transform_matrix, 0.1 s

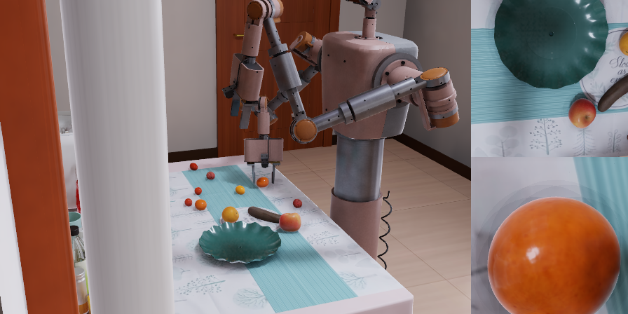R 252 -252 31, 5 17 -98, 97 -25 0, 64. L 506 219 431, 11 -12 -99, -2 -99 12, 78. Camera 989 1665 878, -29 -89 -35, -95 31 0
right matrix: 0.244 0.969 0.047 0.252 0.954 -0.249 0.169 -0.252 0.176 0.004 -0.984 0.031; gripper: 0.064
left matrix: 0.993 -0.020 0.112 0.506 -0.006 -0.992 -0.124 0.219 0.114 0.122 -0.986 0.431; gripper: 0.078

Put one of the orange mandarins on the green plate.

right matrix: 0.245 0.968 0.047 0.250 0.953 -0.249 0.171 -0.252 0.177 0.002 -0.984 0.020; gripper: 0.058
